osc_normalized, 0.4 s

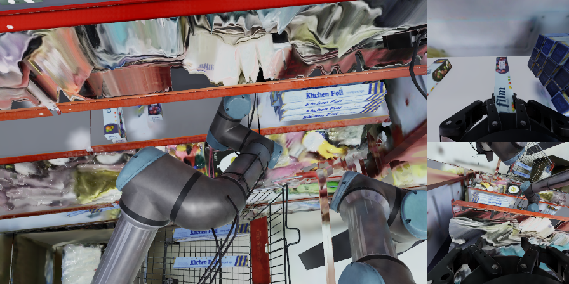R 321 -391 543, 53 -2 -85, 14 99 7, 87. L 689 -198 18, 72 -26 -64, -34 -94 0, 38. Camera 58 162 1226, 32 -16 -94, -45 -89 0

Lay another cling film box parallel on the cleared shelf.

[0.000, 0.000, 0.000, 0.000, 0.000, 0.000, -1.00, 0.002, 0.002, 0.007, -0.003, 0.000, -0.001, -0.60]
